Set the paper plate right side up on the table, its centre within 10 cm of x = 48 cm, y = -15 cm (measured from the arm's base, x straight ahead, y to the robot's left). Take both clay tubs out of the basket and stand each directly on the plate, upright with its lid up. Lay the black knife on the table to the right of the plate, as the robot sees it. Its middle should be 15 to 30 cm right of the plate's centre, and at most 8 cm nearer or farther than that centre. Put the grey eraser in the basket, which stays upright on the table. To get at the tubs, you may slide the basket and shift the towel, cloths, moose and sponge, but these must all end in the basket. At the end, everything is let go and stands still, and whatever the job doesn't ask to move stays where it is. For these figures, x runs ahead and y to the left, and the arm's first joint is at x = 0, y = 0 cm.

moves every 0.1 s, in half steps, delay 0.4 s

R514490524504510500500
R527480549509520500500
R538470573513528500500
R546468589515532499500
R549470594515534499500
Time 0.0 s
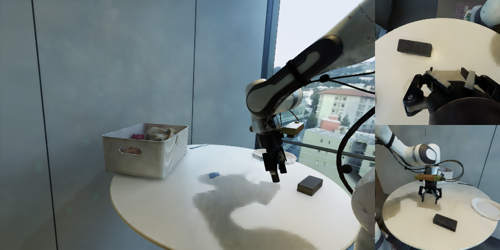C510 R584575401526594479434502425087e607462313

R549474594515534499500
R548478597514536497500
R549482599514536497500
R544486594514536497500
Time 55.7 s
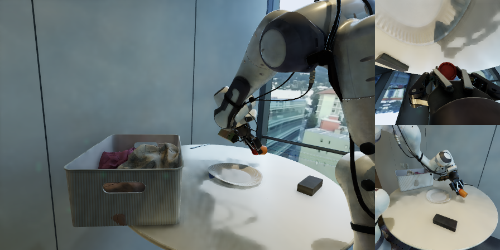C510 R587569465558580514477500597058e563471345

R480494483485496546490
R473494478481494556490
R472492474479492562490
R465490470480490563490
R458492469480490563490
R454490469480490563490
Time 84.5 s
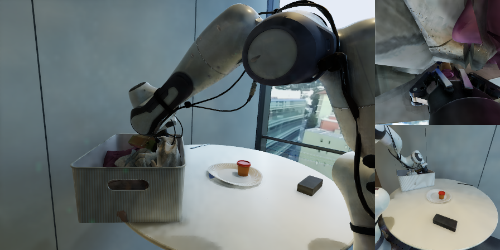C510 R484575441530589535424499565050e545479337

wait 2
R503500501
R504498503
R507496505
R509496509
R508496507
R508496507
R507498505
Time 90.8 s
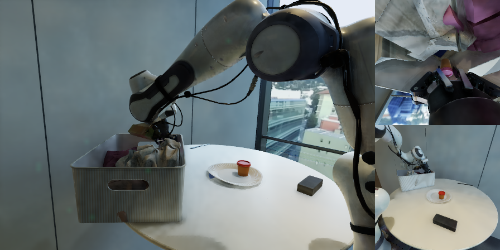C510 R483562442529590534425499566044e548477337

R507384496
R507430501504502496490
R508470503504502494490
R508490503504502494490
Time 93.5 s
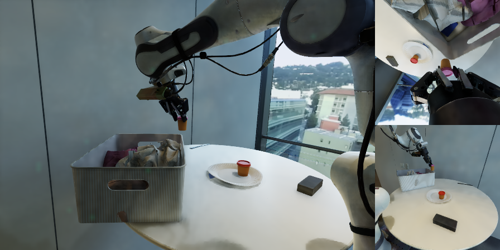C510 R498529441535586537423503564044e563468336

R578522464500492513490
R556520464498492514490
R555528462499490516490
R556536464499490516490
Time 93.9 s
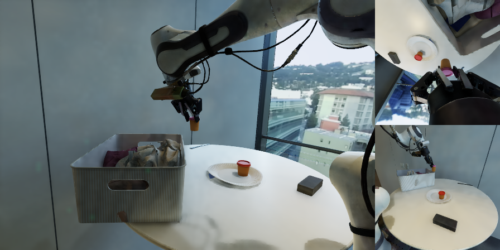C510 R510529440534587536422504563044e577464336

R565546464501490515490
R548538467501492515490
R542550468501492515490
R536560469503490514490
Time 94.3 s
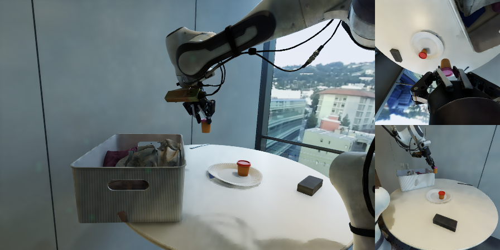C510 R523533438533587537420505560044e593462338

R541574471503490514490
R527562473503492514490
R522566473503494514490
R519570475503494514490
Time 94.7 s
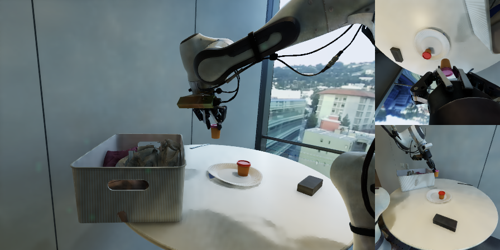C510 R532540436531588537418505557044e604463338

R522582476504494512490
R515568477504494512490
R514572480504494512490
R513572480502496513490
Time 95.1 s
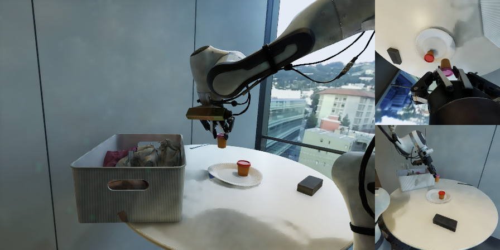C510 R537548435530588537417505555044e610463338

R514574482502496513490
R507558483502498513490
R502552486502498513490
R496544488504500512490
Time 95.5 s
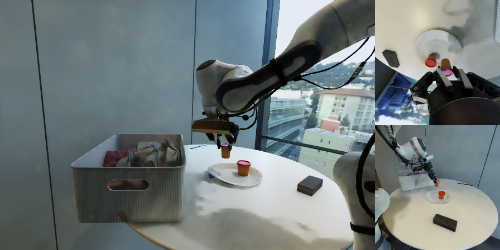C510 R542559433529588539415505553044e612464337

R496542491504500512490
R494538492503500510490
R493534495503500510490
R493528495503502510490
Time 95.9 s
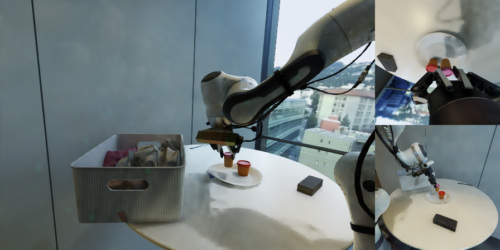C510 R544567432528588539414504552044e612464337

R491526495504502509490
R491526495504502509490
R490528494503502510490
R490524494502502508490
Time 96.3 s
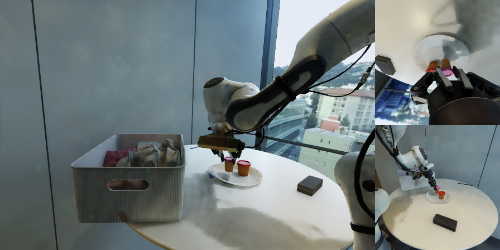C510 R545571432527588539414504551044e612464338

R490518494502502508520
R488512495503502510520
R488510495503502510520
R488510495503502510513
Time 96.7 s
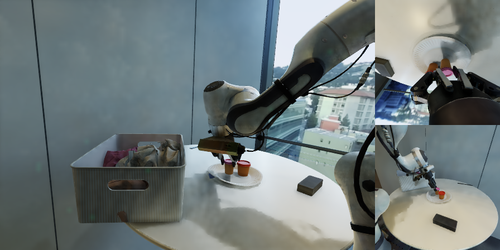C510 R545574432527588539414504551044e610463338

R492508493502500508500
R496506493
R497502495
R500498496
